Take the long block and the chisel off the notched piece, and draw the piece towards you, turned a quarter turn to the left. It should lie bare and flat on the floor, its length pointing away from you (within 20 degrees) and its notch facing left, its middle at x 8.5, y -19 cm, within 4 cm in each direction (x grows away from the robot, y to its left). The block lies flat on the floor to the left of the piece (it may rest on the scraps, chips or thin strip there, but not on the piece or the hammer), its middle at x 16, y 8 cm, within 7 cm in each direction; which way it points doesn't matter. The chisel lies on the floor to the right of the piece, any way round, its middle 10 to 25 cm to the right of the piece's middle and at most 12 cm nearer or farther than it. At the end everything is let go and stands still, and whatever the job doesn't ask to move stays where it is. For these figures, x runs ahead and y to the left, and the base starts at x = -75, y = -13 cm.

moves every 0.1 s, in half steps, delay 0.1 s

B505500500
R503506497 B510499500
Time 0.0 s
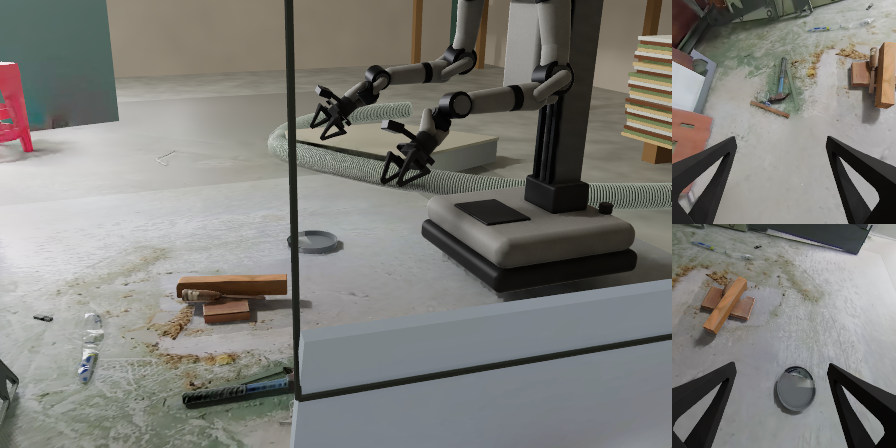C520 R485618764426565486465480591089e599564794 L531618630436566462467521592089e636564681

R503506497 L497500503 B515499500
R503504499 B518498500
R503502497 B519498500
R503504497 B519498500
R503504499 B519498500
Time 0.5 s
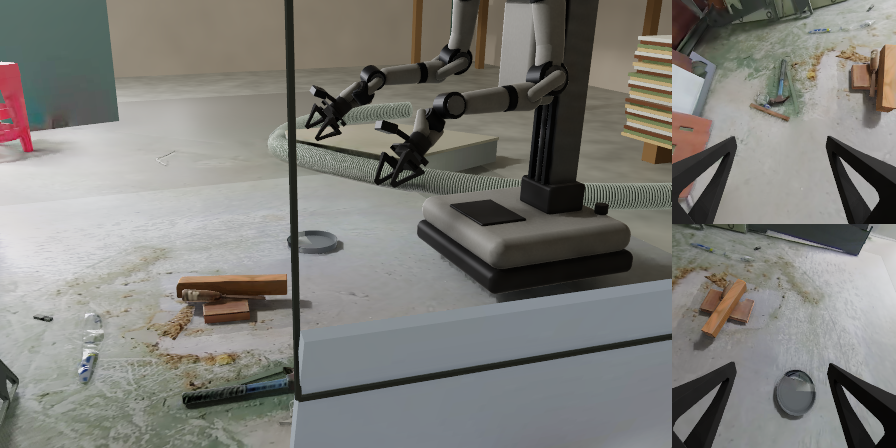C520 R481618762426565486465480591089e595564793 L527618629436566462467521592089e632564680

R502504501 B519498500
B519498500
B519497500
B519497500
B519497500
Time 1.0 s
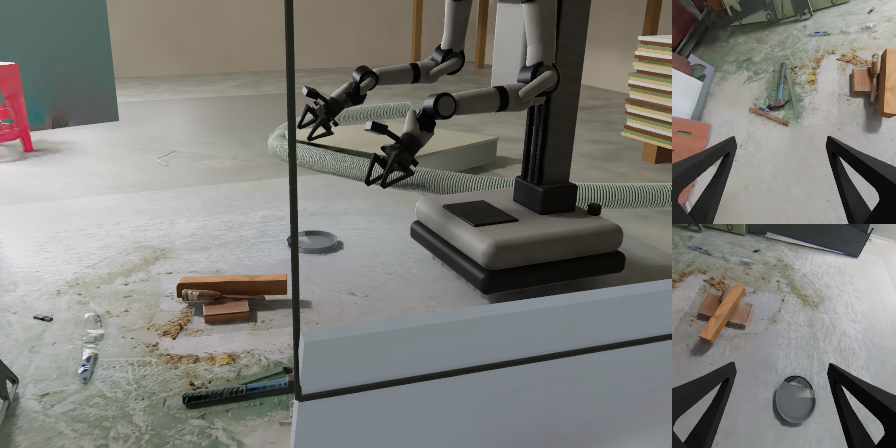C520 R475618761426565486465480591089e589564791 L521619628436566462467521592089e626564678

B519498500
B519498500
B519498500
B519498500
B519497500
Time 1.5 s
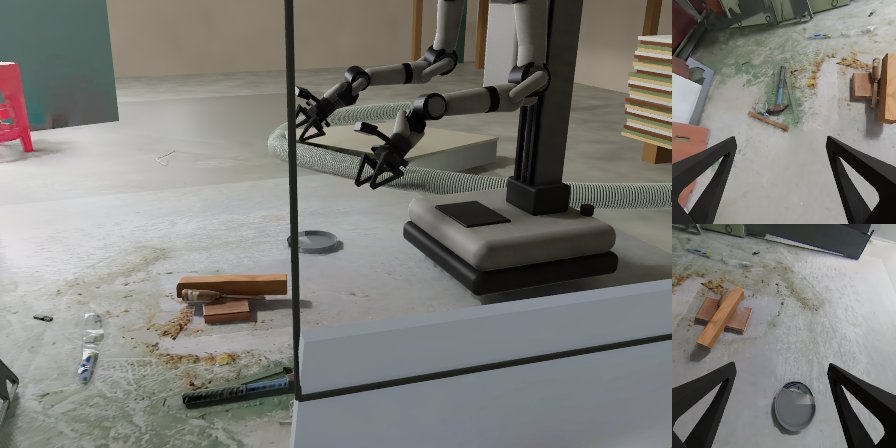C520 R469618759426565486465480591089e583564790 L515619626436566462467521592089e620564677

B519497500
B519497500
B519498500
B519498500
B519498500
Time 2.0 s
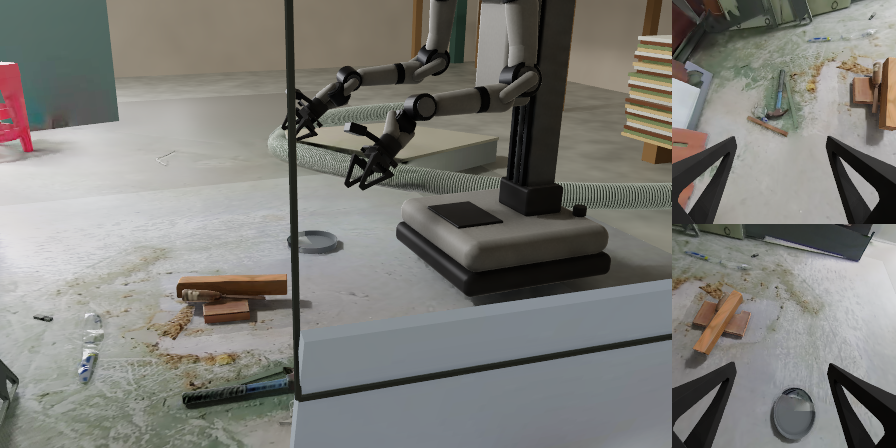C520 R463618758426565486465480591089e577564789 L509619625436566462467521592089e614564675

B519498500
B519497500
B519497500
B519497500
B519498500
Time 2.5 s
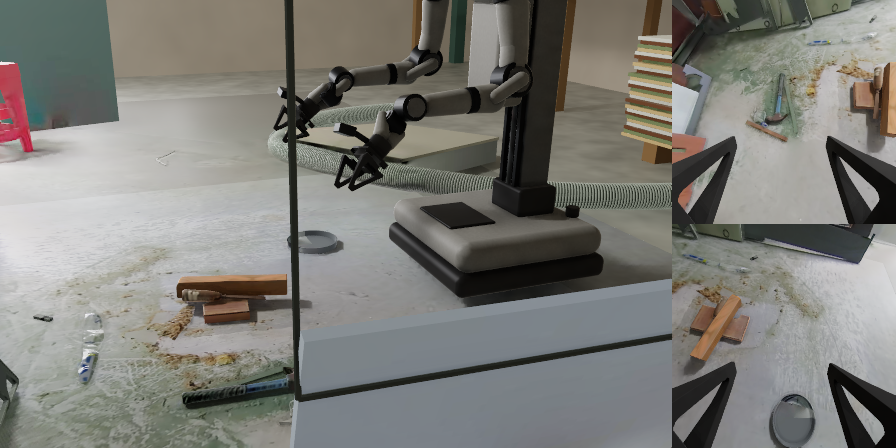C520 R457618756426565486465480591089e570564787 L503619623436566462467521592089e608564674

B519498500
B519498500
B519498500
B519497500
B519497500
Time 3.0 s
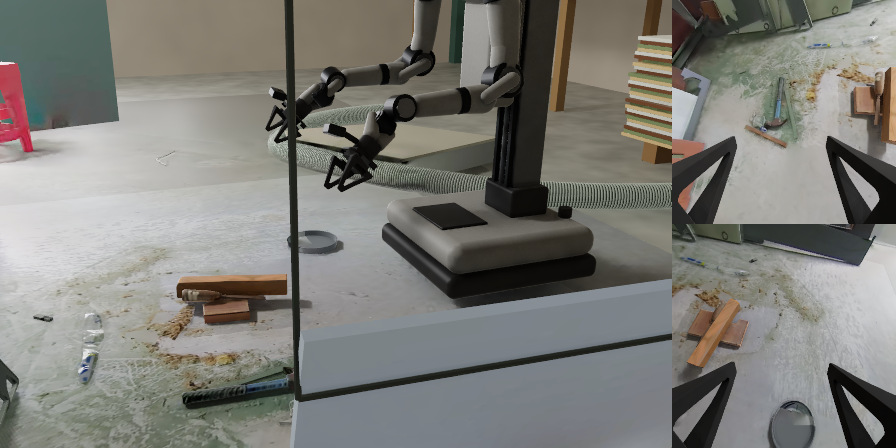C520 R451618755426565486465480591089e564564785 L497619622436566462467521592089e602564672

B519497500
B519498500
B519498500
B519498500
B519498500
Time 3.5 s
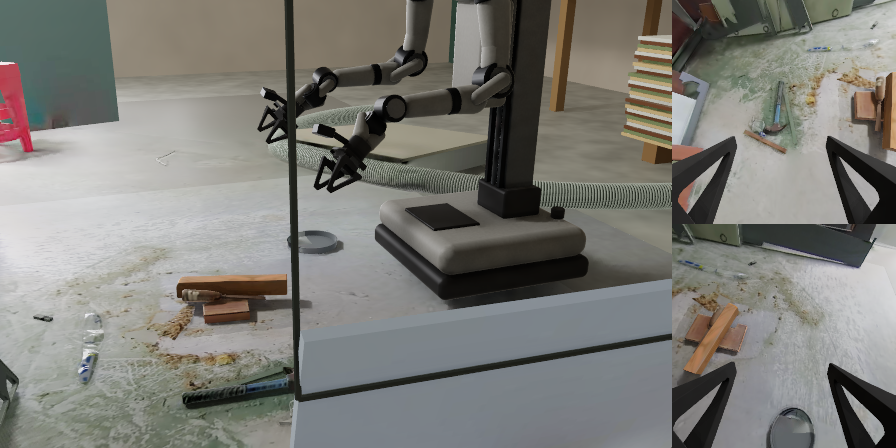C520 R445618753426565486465480591089e558564784 L490619620436566462467521592089e596564671

B519498500
B519498500
B519497500
B519497500
B520497500
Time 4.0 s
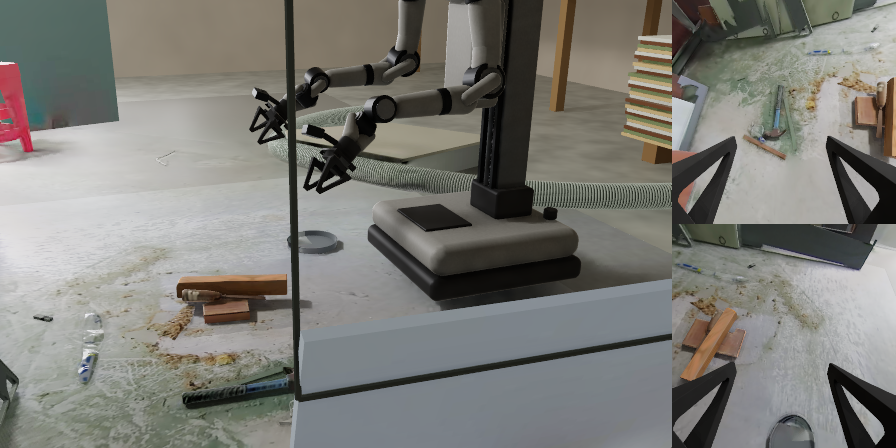C520 R439618752426565486465480591089e552564782 L484619618436566462467521592089e590564669

B520498500
B519498500
B519498500
B519497500
B519497500
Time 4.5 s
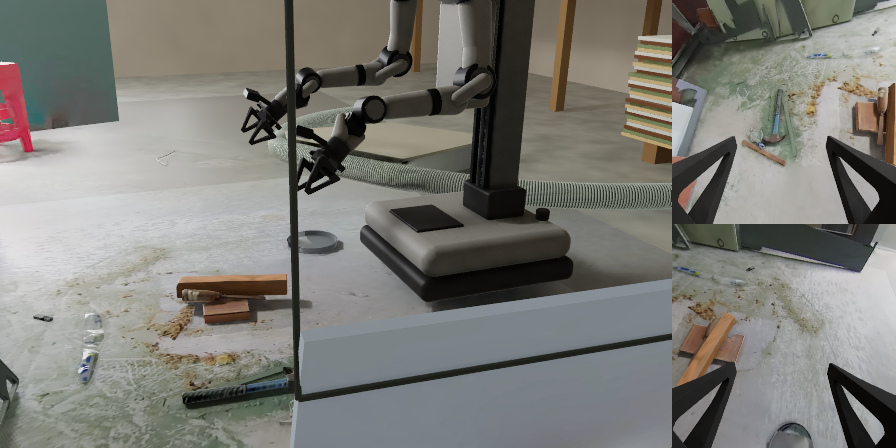C520 R432618750426565486465480591089e546564781 L478619617436566462467521592089e584564667

B519497500
B519498500
B519498500
B519498500
B519498500
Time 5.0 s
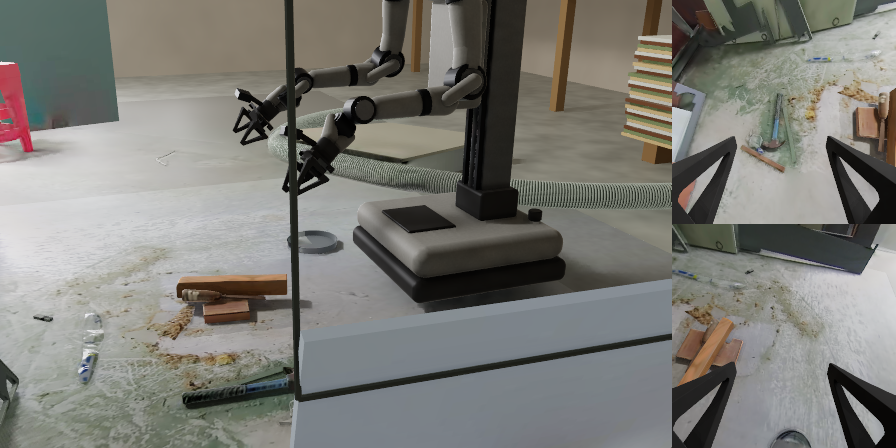C520 R426618749426565486465480591089e540564779 L472619615436566462467521592089e578564666

B519497500
B519497500
B519497500
B519498500
B519498500
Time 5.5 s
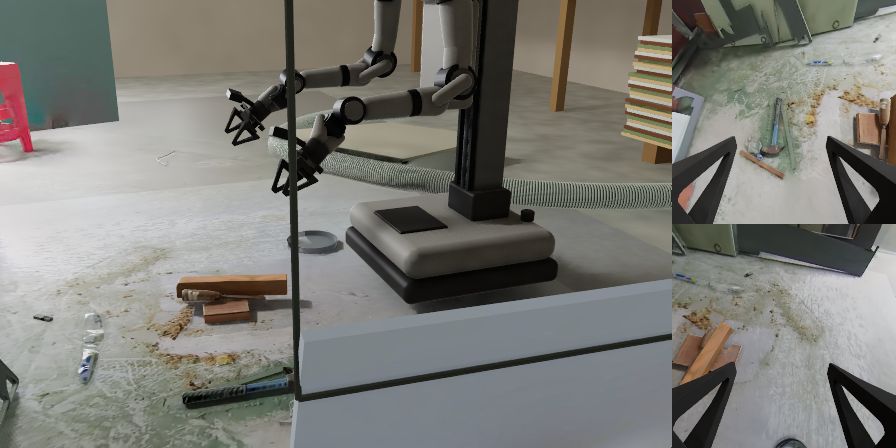C520 R420618747426565486465480591089e534564778 L466619614436566462467521592089e572564664

B519498500
B519498500
B519498500
B519498500
B519497500
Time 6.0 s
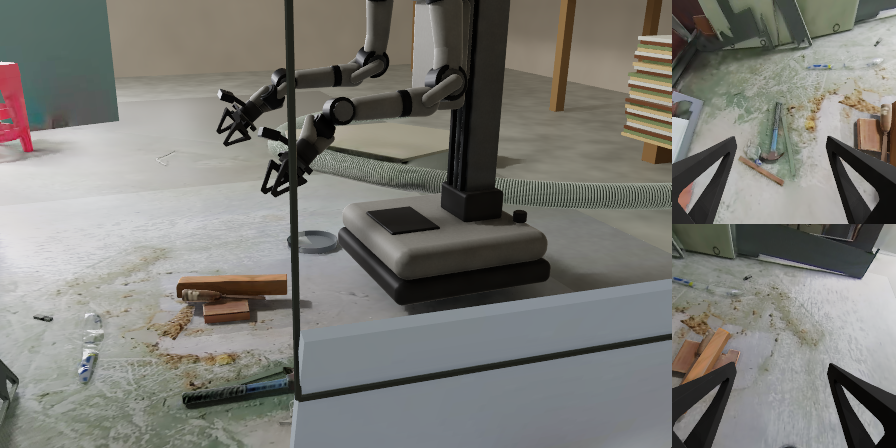C520 R414618745426565486465480591089e528564776 L460619612436566462467521592089e566564663

B519497500
B519497500
B519498500
B519498500
B519498500
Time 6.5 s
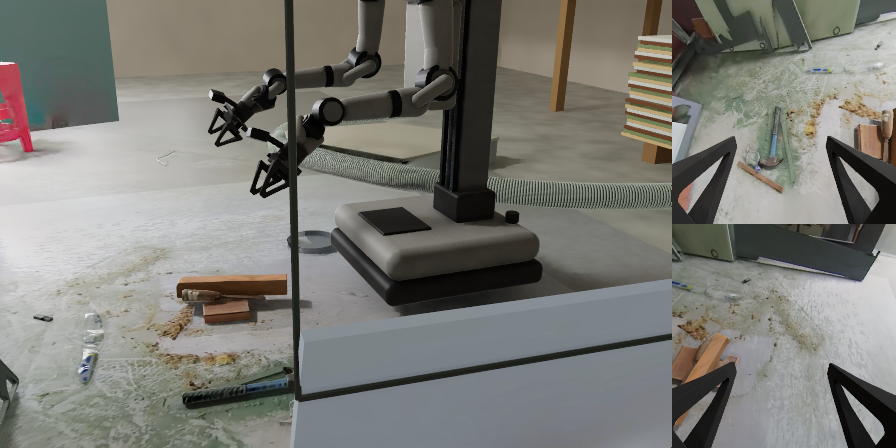C520 R408618744426565486465480591089e522564775 L454619611436566462467521592089e560564661

B519497500
B519497500
B519497500
B519498500
B519498500
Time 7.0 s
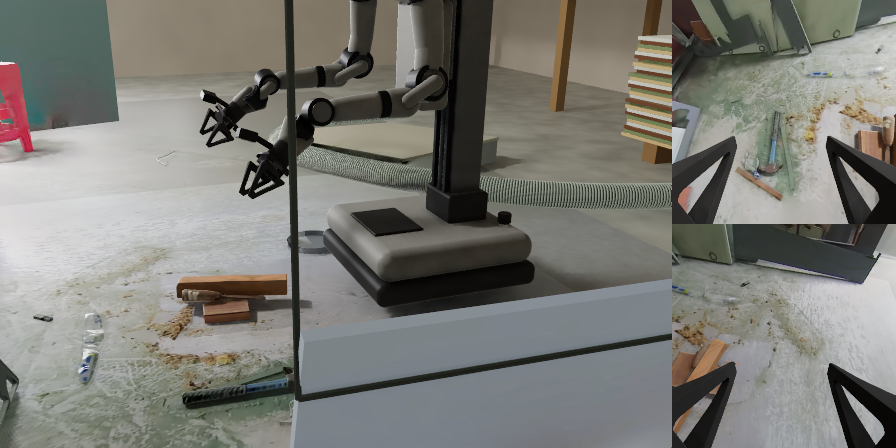C520 R402618743426565486465480591089e516564773 L448619609436566462467521592089e554564660

B519498500
B520498500
B520498500
B520497500
B519497500
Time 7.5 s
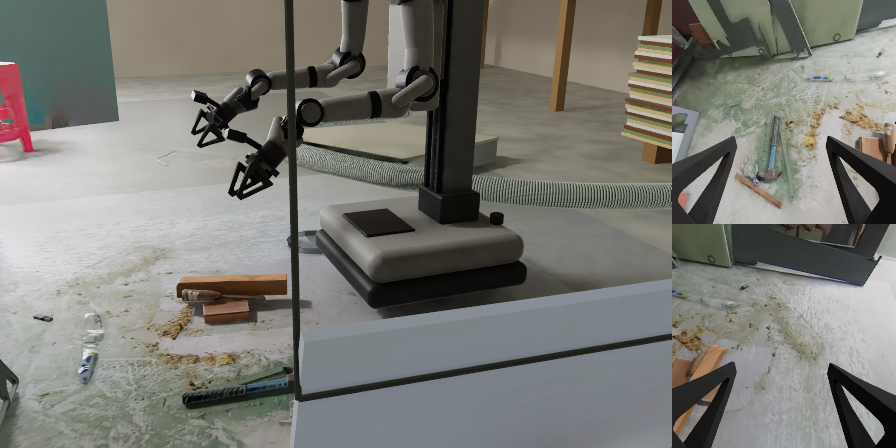C520 R396618741426565486465480591089e510564772 L442619608436566462467521592089e548564658

B519497500
B519498500
B519498500
B519498500
B519498500
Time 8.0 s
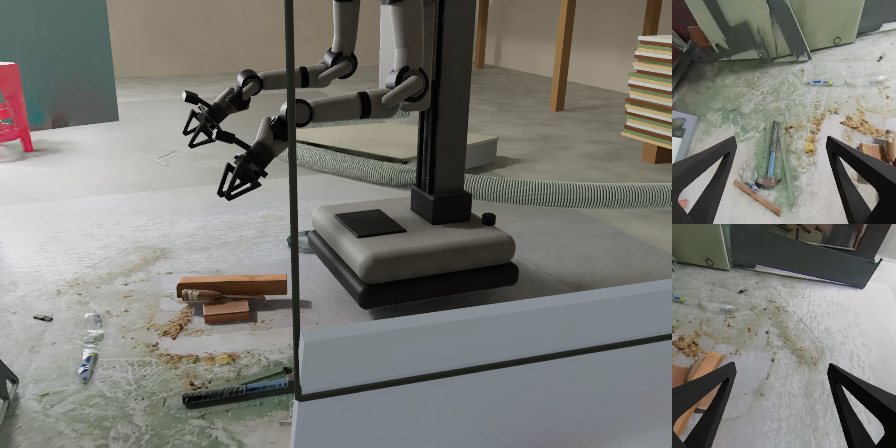C520 R390618739426565486465480591089e504564770 L436619606436566462467521592089e541564657

B519497500
B519497500
B519497500
B514498500
B509499500
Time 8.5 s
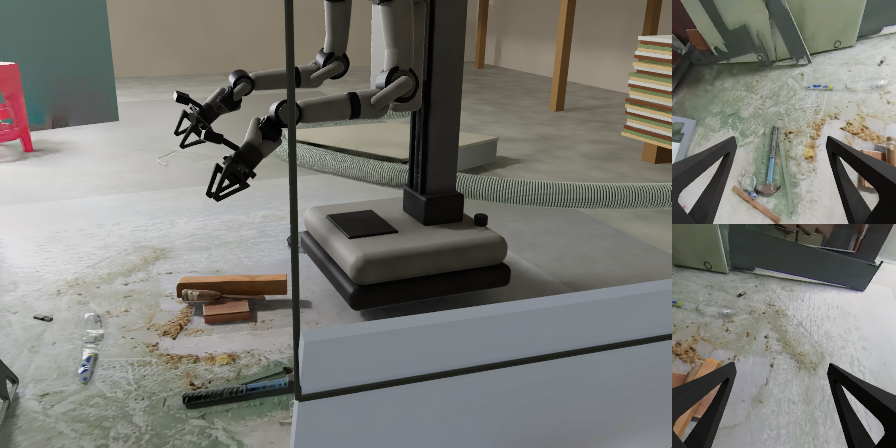C520 R384618738426565486465480591089e498564769 L430619605436566462467521592089e536564655

hold
hold
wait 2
R501512498501500498500 L500510513501502498500
R501524498502500494500 L500520525
R499534497503502491500 L496536547504504495500
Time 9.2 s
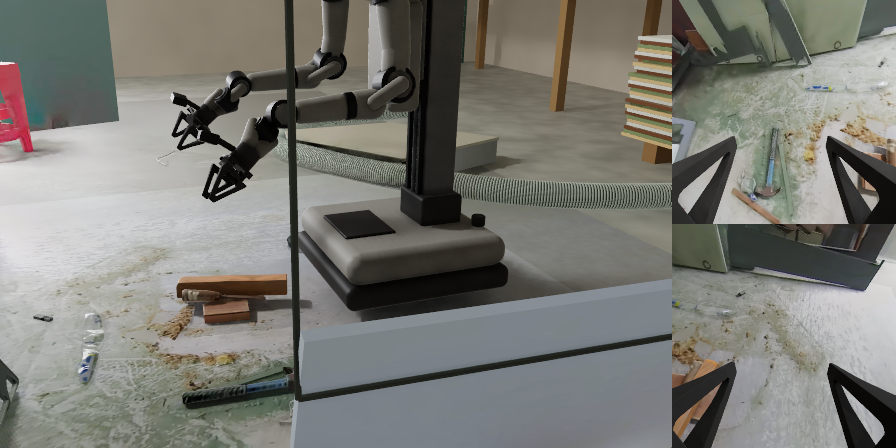C520 R383620738427567487465480592089e496564768 L428619605436567462467521592089e534564655

R494530492503502492500 L496546562504506493500
R493524489502500494500 L498542554504506493500
R497530490503500492495 L499540552504504493494e490510535
R496538492503502491495e479492468 L499542552502504494494e487510538
R496540488503502491500e475490462 L496550568506506494500
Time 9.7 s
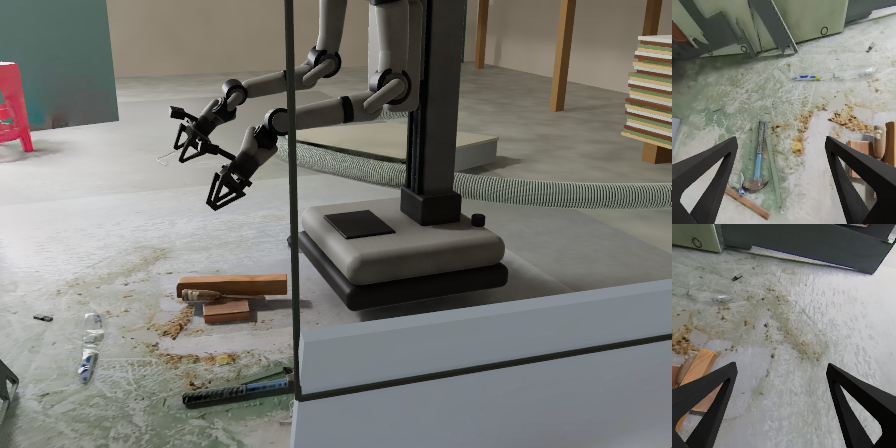C520 R383630738432573490465480591086e491562764 L427629618438571467472519594085e532566660

R494524485 L500538544504504495500
R492524493500500494500 L498534544504504495500
R491536497501502492500 L495536551504504495500
R494546494502502488500 L492544565504506493500
R493526489501500492500 L493528544501504496500
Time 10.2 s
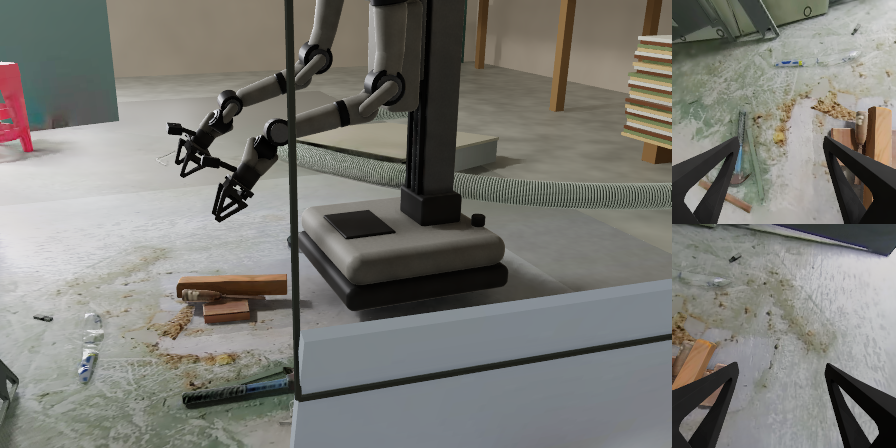C520 R384641737439579493465481592084e485558756 L428640631441576473476516596083e529567666

R488520485500500494494 L493524540501504496500e483500530
R485530488503502492494 L491530545501504496500e489524532
R496540480499500489500e465496441 L492546567508504494500
R490528461496498494500 L502540543506504496500
R495522477 L504528520
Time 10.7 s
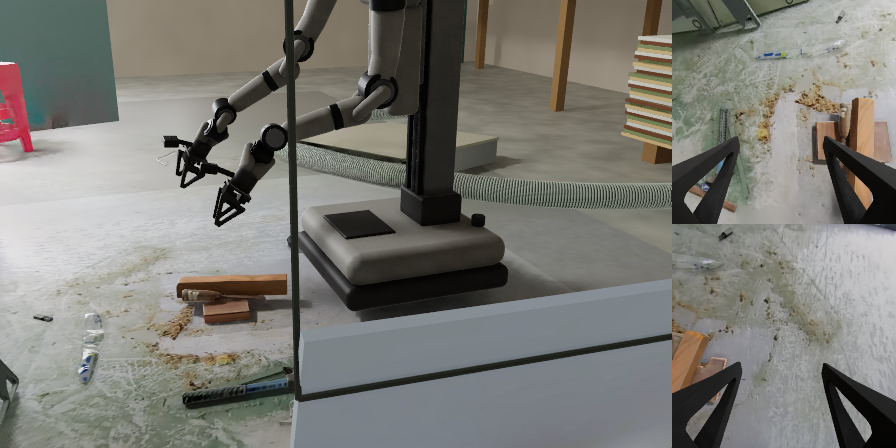C520 R383649737445583496465481592078e474551746 L426647643443579477480514597083e526570671

R501532496501502492500 L501532528501502496494
R499526502503502492500 L500524525501502496494
R499538497503502492500 L496534541504504495500e500554525
R495528490500502494500 L498526525e502548524
R498536493501502492500 L500540544506502496500
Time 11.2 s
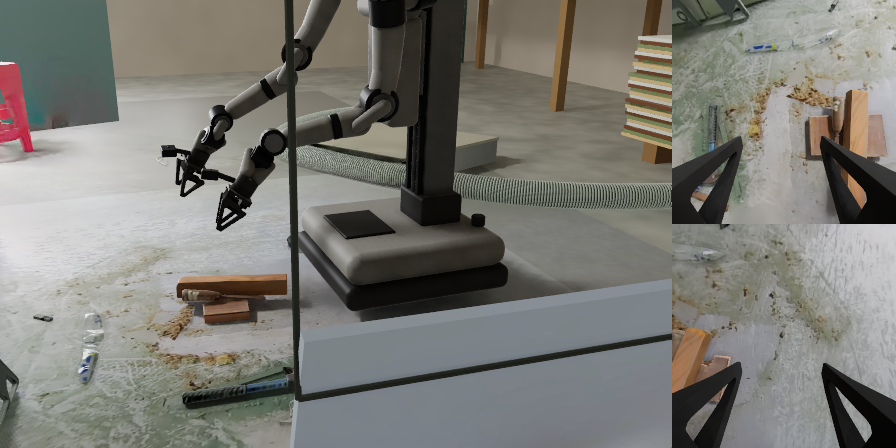C520 R383655735449586497465482592078e473557744 L425652649445581479482513598077e527578674

R495528496500502494500 L500530525
R497524497 L500524523
R503532497500502494495 L498530529501502496500
R501528498501502492495 L498522525
R499538496499502491500 L496532541501504496500
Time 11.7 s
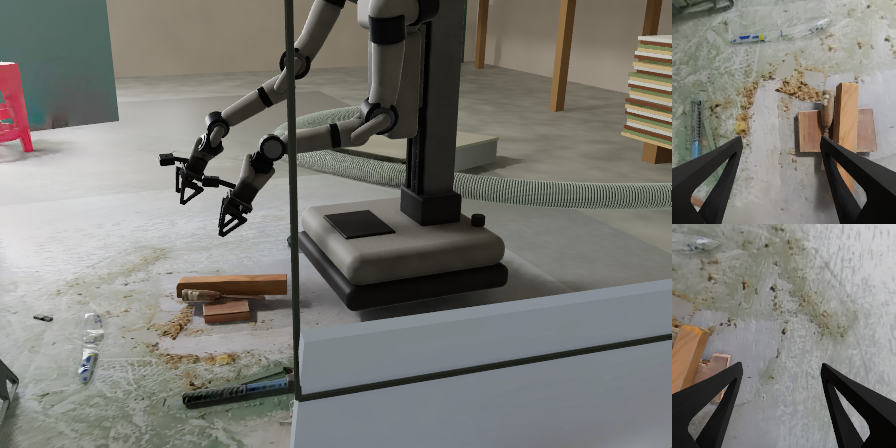C520 R383661735453588498465483592075e471563743 L426658656447583483484510598077e527587677

R496528494501502492500 L499524523
R501538496501502492500 L499538540504504495500
R493526496500502494500 L500530523e499550523
R497524497 L498520518e499540523
R501532498500502494500e501540492 L497530533503502497495
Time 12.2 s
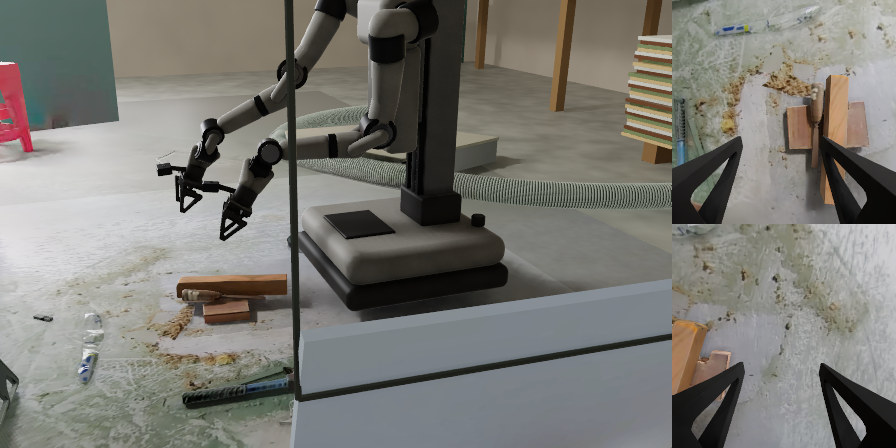C520 R383668734458591499465485593073e469570742 L425663662449585485486509599077e527597680

R498526499500502494500e499540489 L500528530501502496495
R497536501500502494500e499548489 L496534541504504495500
R501534496501502492500 L501526522
R501538490499502491500 L496534535501502496500
R491524489500502494500 L497526522
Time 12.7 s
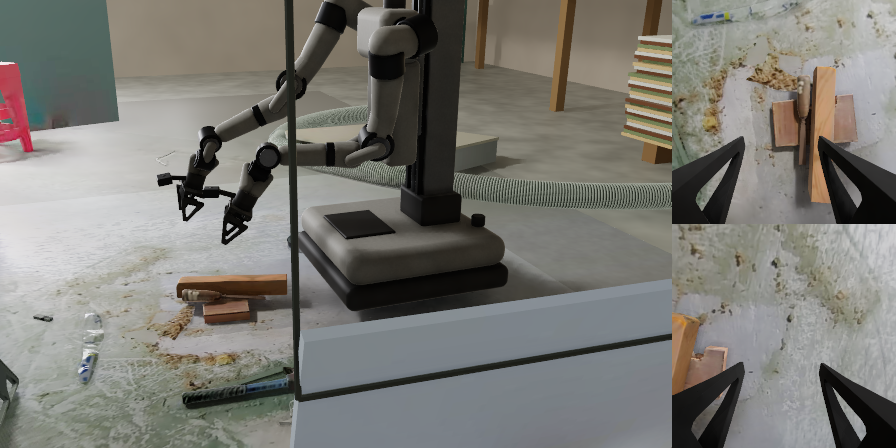C520 R384675735464593501467486593073e468578741 L425669670452587489489506599072e526606683

R494520492 L498522518
R498514495499500497495e496520499 L499512504e499528504
R499524496500502494495 L500524523501502496500
R499520496500502494500e496524499 L500520523e493526508
R503532497500502494500 L499534540502504494500
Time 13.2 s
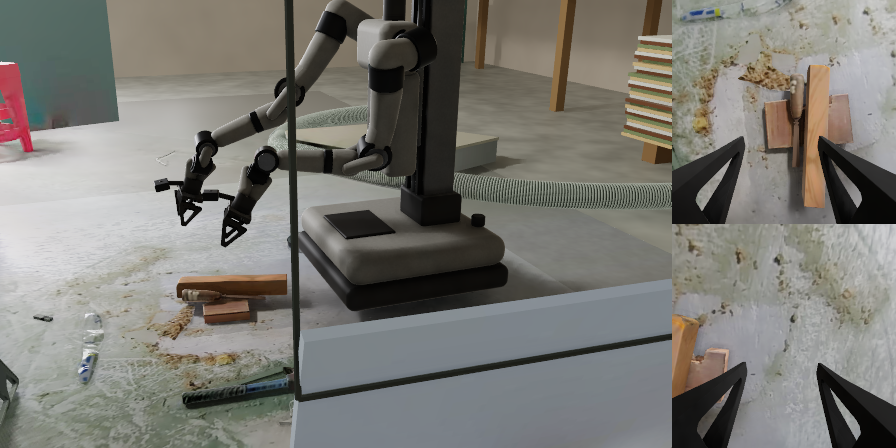C520 R384679734467594501467487594068e467583740 L424672675453588491490505599072e525613685

R494524494500502494500 L497528522e493544508
R499518496500502494500e496524499 L499518515e496530499
R499524496 L499524523503500499500
R496518494499502496500 L497520522
R499518497500502494500 L498516525
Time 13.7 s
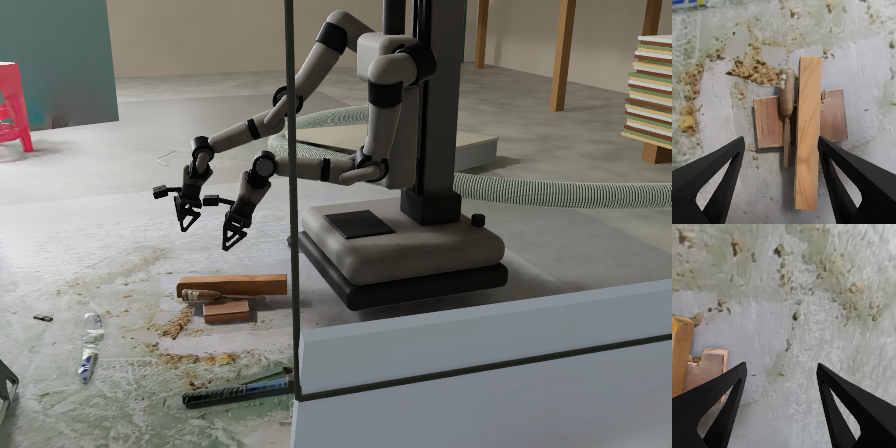C520 R383683734471596502468488594068e466589739 L424677680455589492491505599072e524621687

R495522496500502494500 L498526529503502497500
R498518495e496528499 L500524523e492530506
R501524496500500494500 L498526529503502497500
R501522498498502493500 L501526528501502496500
R496522499 L497526533503504497500
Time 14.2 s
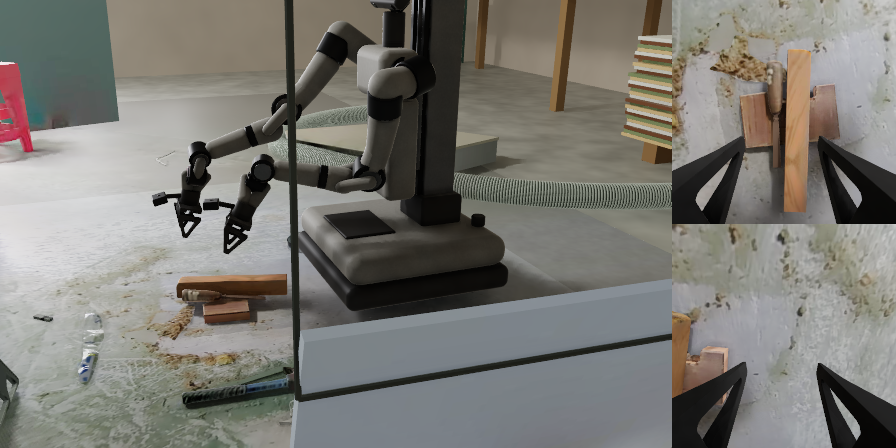C520 R384688733476597503468489594068e464595739 L424681685457590494492503600072e522628689

R494520500499502497500 L497526527
R498514499 L499518516
R496510499501502498500 L499512516501502498495
R498510499501502496500 L501512515501500496495
R498512499 L500514517e495530521
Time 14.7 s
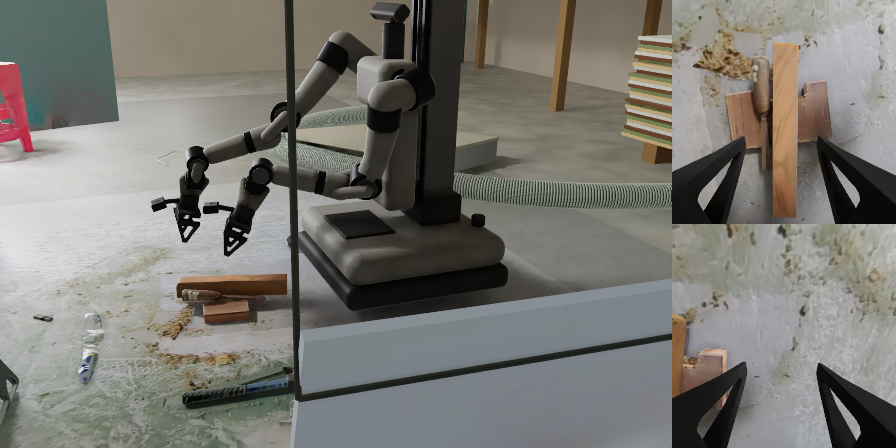C520 R384691733478597503469490595068e463600739 L424685690459591496494502600069e520635691

R498514499499502497500 L497512516
R496510499e501530498 L500512517503502499500
R492504504501502498500e507536498 L501512511
R500508500 L500506506e499512510
R506512500 L498504506e501506509
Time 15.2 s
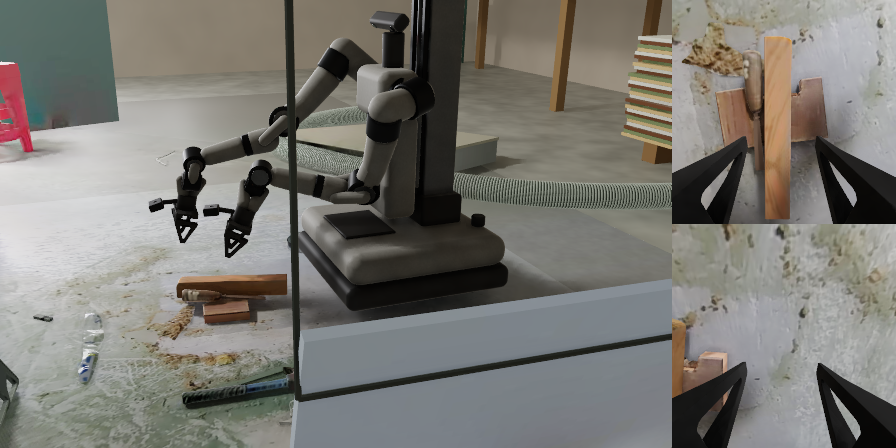C520 R382692733479598503470491595068e462603739 L424687693460592496494501600068e519639694

R503506499 L501500504
R503502499 L501500504
R504502499 L501500504
R503502499 L501500504
L501500504
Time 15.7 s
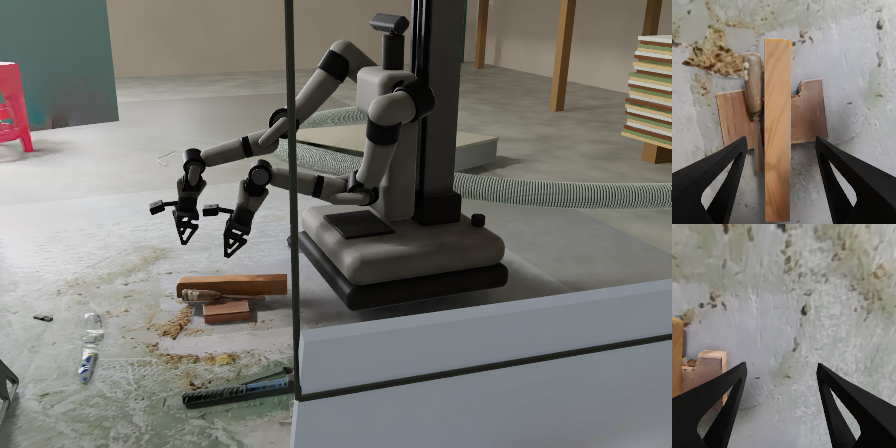C520 R383693733480598503470491595068e462604738 L423687693460591496494501600068e519640695

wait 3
L503512499
L503524497501500496500
L509550492502500494500
L509568486501500492500
L510574482501500492500
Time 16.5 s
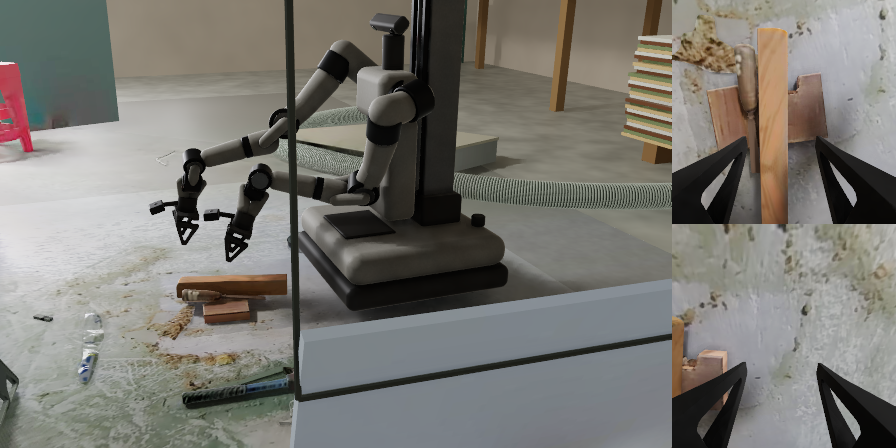C520 R383693732480598503470491595068e462605738 L424693694462593498495500600068e519640695

L509572486500500494500
L502560488
L501556492
L498544493
L498536493
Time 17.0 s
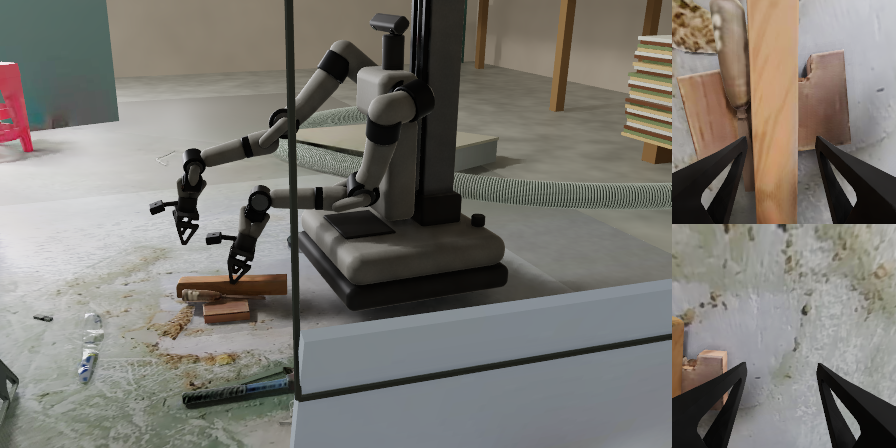C520 R383693732480598503470491595068e462605738 L427708692466594498495500600068e519640693

L495518496500500500460
L496506494500498500460e495498509
L496500494500498500460e497500509
L496500501502500501460
L496502499502500501460
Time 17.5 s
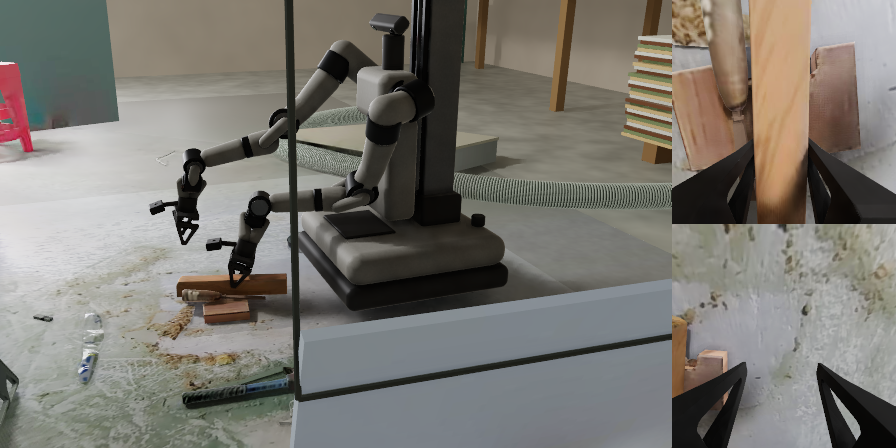C520 R383693732480598503470491595068e462605738 L427712692467594498495501600043e518640694

L496502499502500501460
L498486495
L498470495
L496440494
L490416503
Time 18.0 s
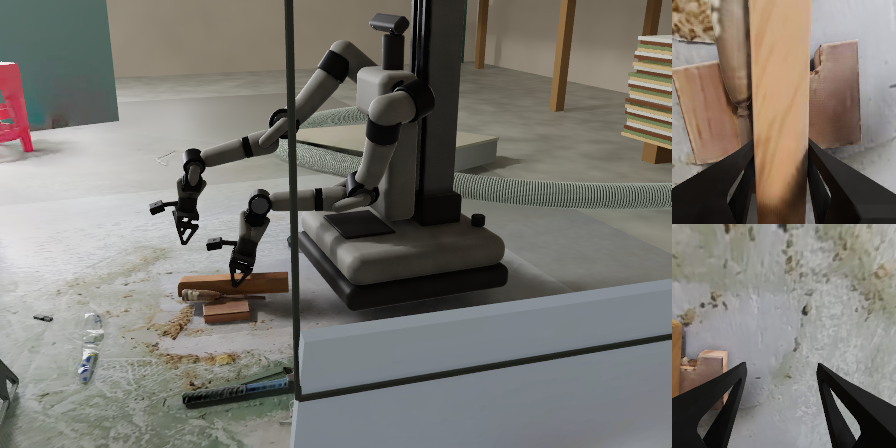C520 R383693732480598503470491595068e462605738 L428709691468595498494500600043e518640694

L487422502
L490444499
L496474499
L493486502
L492492504
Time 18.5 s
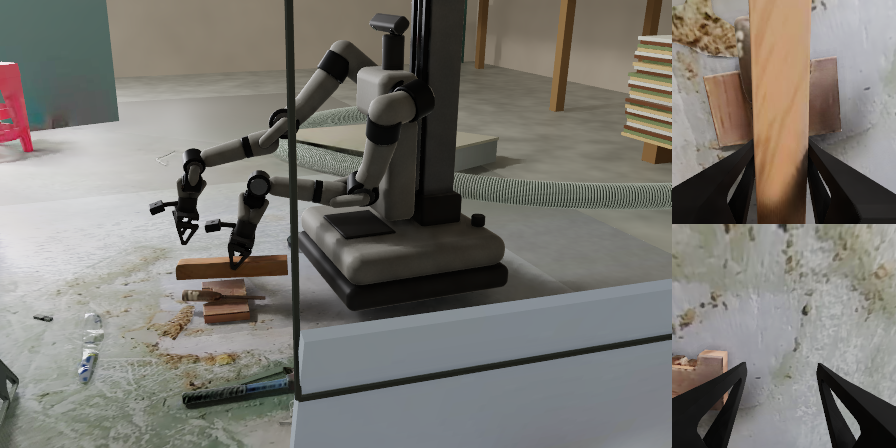C520 R383693732480598503470491595068e462605738 L427697691468595498494500600043e519640694

L492492504
L490492503
L492492504
L493492502
L494494500
L496496499
hold
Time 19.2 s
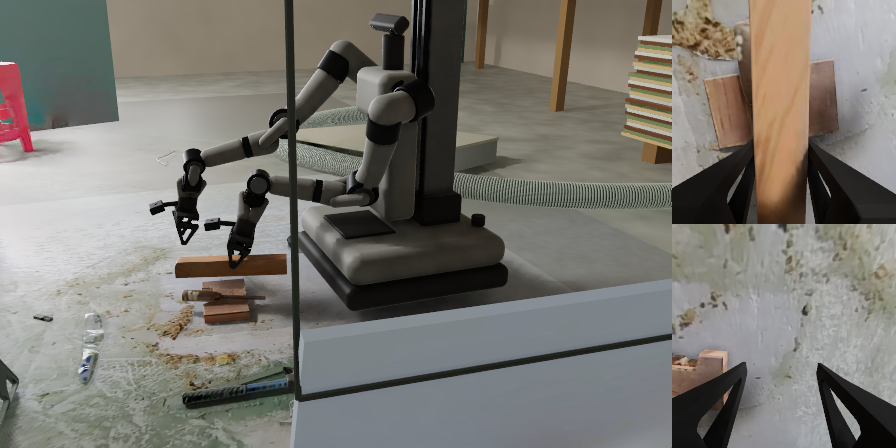C520 R383693732480598503470491595068e462605738 L427696691467594498495500600043e518640694

hold
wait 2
L505502487
L510502472
L521506446
L530510430
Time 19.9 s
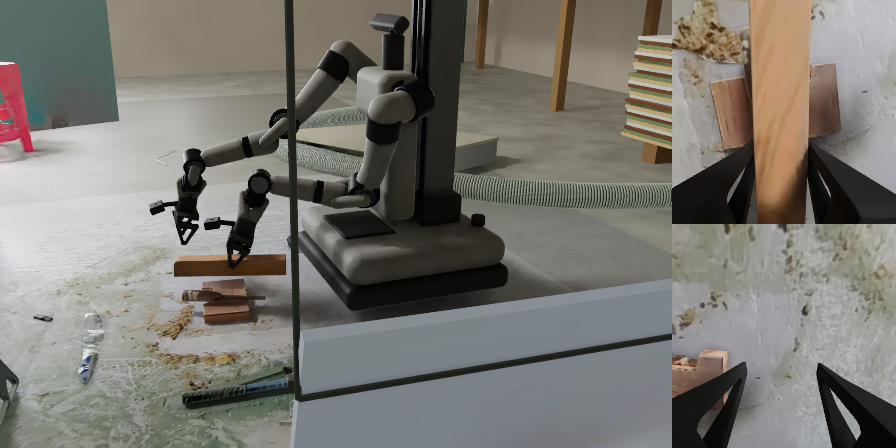C520 R383693732480598503470491595068e463605738 L427695689465594499495499600043e520641691

L528510431
R498498499498500506500 L530512430
R500496500497500508500 L518508460
R502488501495500513500e563596509 L520500450
R500476500494500517500e576624513 L523494438e521506458
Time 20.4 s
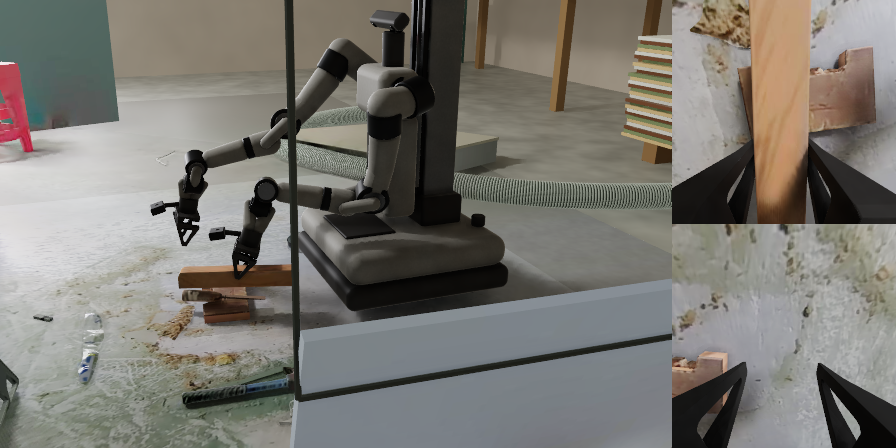C520 R383693732477597502470491595068e465606739 L432697676466594499495499600043e525642682

R508490496494500513500e562602511 L519500445
R528520497e535552504 L527514440
R525524494497504497500 L531512435
R510506484 L531506417
R501498484 L523506434494496498490
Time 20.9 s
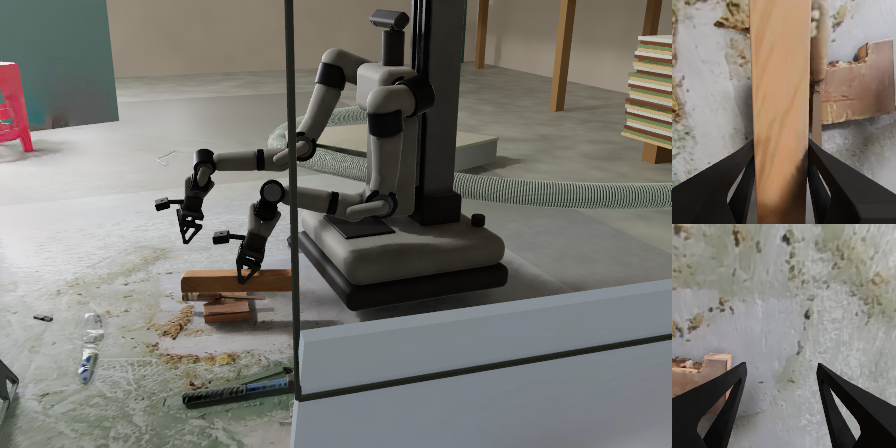C520 R385692730471596498470493595068e475622739 L437696664466594500496498600043e529642674

R507500479497504501500 L522506442
R517506474496506501500 L525504439
R524510462494506500500 L533506418
R519510477496504501500 L524506430494496498490
R517508476496504501495 L520504441
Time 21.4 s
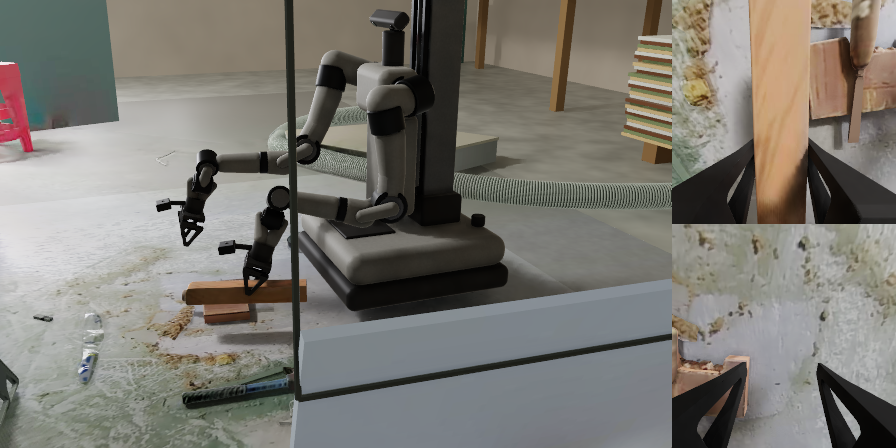C520 R387691723470595495473496596068e478623735 L443697649467594498495500600043e534642664

R518508472494506500495 L521500440
R524510462494506500500 L530502415
R517508476496504501500 L523502428494496500490
R517508476496504501500 L519508439
R519508469493506502500 L518516441e519490462
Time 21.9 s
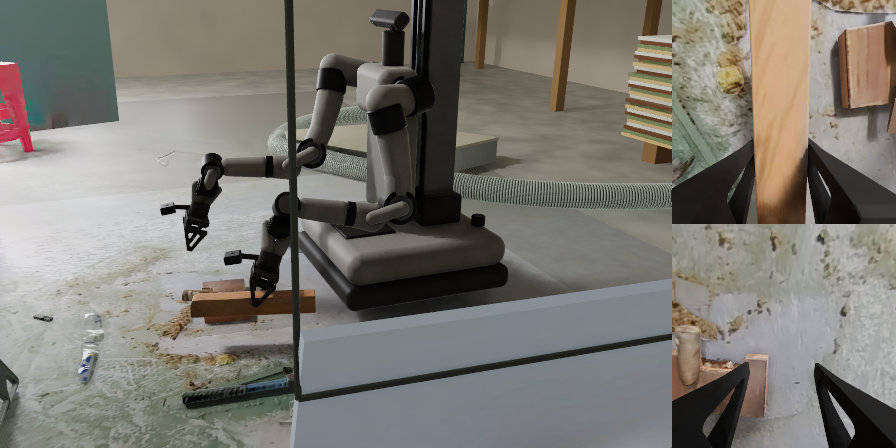C520 R391693716469595492476500597063e482626730 L448698636467594498494500600043e539641657

R522508461493506502500 L530522426e523488459
R526510456493506502500 L529544430492496497490
R527510448492508504500 L516562455494496498490
R519506458492504504500 L513554481
R521508457492504504500 L510552489
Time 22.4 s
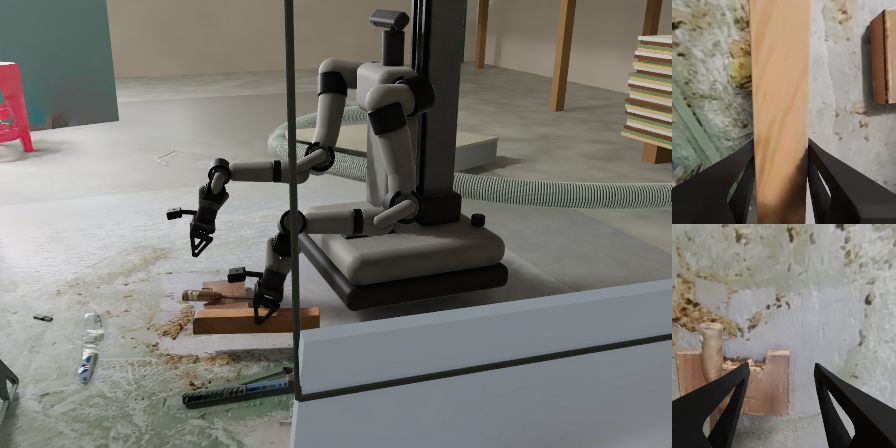C520 R398694707468594488481506598063e489627724 L451707627466594499495499600043e541639652

R522506455492508506500 L500552483
R532512437489508502495 L502548482
R533512435489508502495 L507534479
R529508440490508505500e534512487 L502512475494498500525
R532508439489508507500e535514491 L502502475494498500525
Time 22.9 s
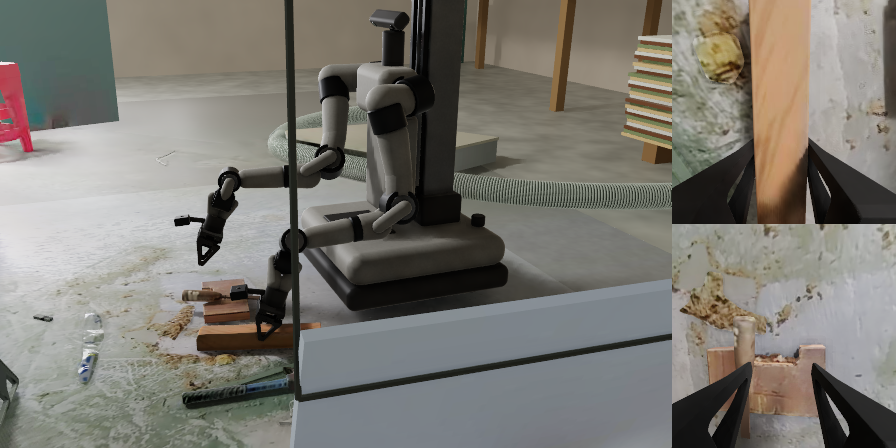C520 R404696694465592483486513598058e496628717 L452718628467594501495497600044e539640655

R532512445492508506500 L504486476494498500523
R533518452492510504500 L513478481496496499505
R527512454492506504500 L520460479497496497500
R518506462493504502500 L525448477498496495500
R510506482 L524468481
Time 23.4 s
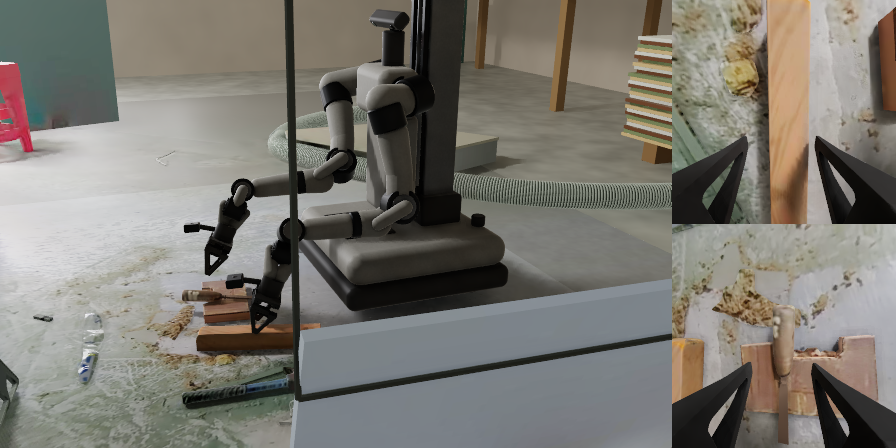C520 R411698681460589478490519598058e504629713 L449708626464593498496500600066e540640653

R505504491e503510510 L521468469500494500500
R501502498e500512513 L524462462499492502500
R499504504 L523454453497492503500
R496502505 L520464460499494502500
R495498502 L521476465500494500500
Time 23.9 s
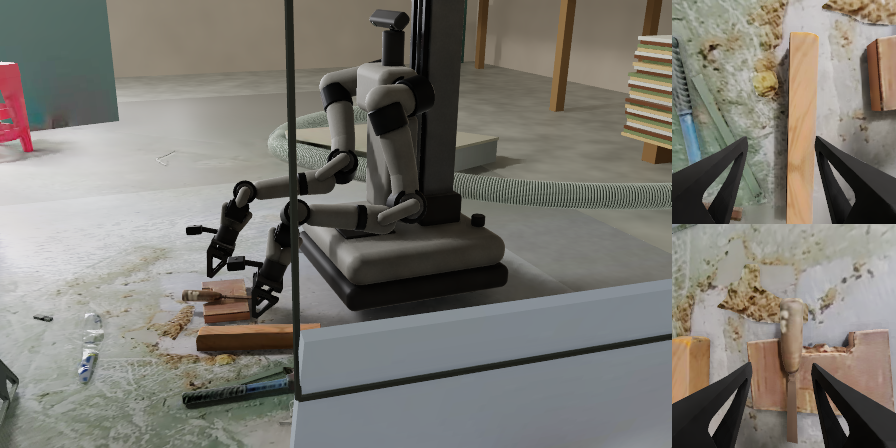C520 R413698679460589477491522597058e504630714 L450695620459591496493501600066e544638650

R496500501 L522484467500494500500
L520490473
L521496477501494498500
L519500481
L517500482500496500500
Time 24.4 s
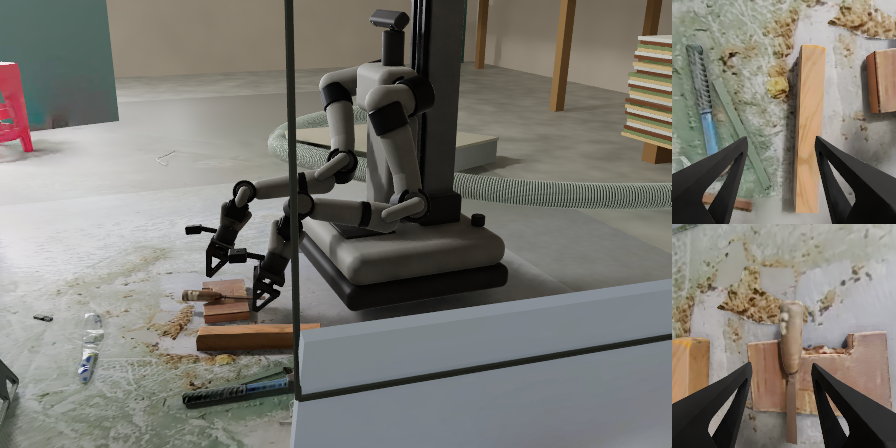C520 R412698679460589478491521597058e504630714 L450689615457590496491501600066e545637647

L519502483
L520500479
L517498481499496497500
L515500480
L516506484
